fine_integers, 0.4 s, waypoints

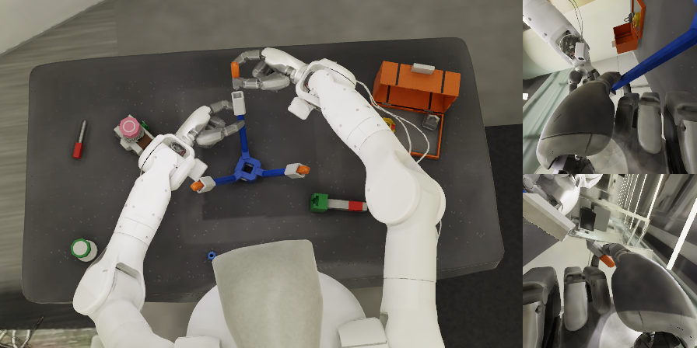R 624 32 253, -20 96 -19, -89 -10 45, 13, tips -45 -86 192, -41 -104 191, -23 -77 97, -4 -81 91, 15 -88 82. L 568 27 132, 0 -99 -15, 88 8 -47, 15, tips -41 85 194, -40 108 193, -21 75 100, -1 76 94, 18 83 84. Camera 75 26 1538, 24 -2 -97, -10 -100 0
62416,3168,25308,-12560,16462,15427,1332,-4518,-8604,19228,-4145,-10390,19068,-2311,-7749,9686,-357,-8056,9079,1541,-8762,8195,56779,2694,13211,10086,17065,-14586,1471,-4121,8515,19413,-3997,10776,19320,-2054,7526,10046,-97,7600,9435,1817,8276,8442

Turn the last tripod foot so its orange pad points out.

62262,3251,24531,-13013,16643,15143,0,-4517,-8599,19231,-4154,-10416,19080,-2312,-7749,9686,-358,-8057,9078,1541,-8762,8194,56779,2688,13222,10092,17060,-14596,0,-4119,8514,19414,-3991,10760,19312,-2056,7531,10041,-100,7605,9430,1817,8276,8442
